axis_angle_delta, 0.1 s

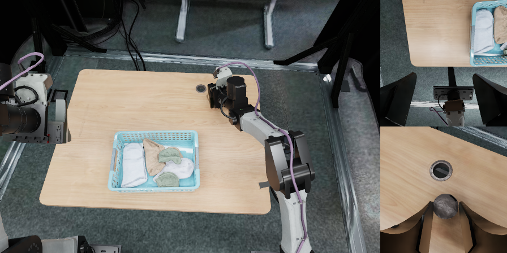R 602 -83 52, 79 44 -44, 47 -88 -3, 38. L 275 355 306, 46 1 -89, -1 -100 -1, 86. Camera 18 -3 871, 47 1 -88, 4 -100 1

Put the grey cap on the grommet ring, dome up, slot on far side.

right position: 1.5 1.5 1.9; rotation: 0.21 -0.46 0.86 14.5; gripper: 2.7
left gripper: 8.7
